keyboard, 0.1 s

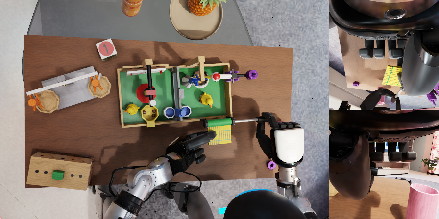R 452 803 -64, -4 71 70, 5 70 -71, 11, tips -29 -86 200, -27 -112 212, -11 -72 124, 12 -75 124, 33 -86 130. L 291 789 -105, 90 4 43, -3 100 -2, 4, tips 3 91 194, 4 112 201, 10 76 122, 32 81 120, 54 87 122. Camera 1016, 18 98 -5, 98 -18 0

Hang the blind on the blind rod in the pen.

R> a8 s1 x11 L> x4
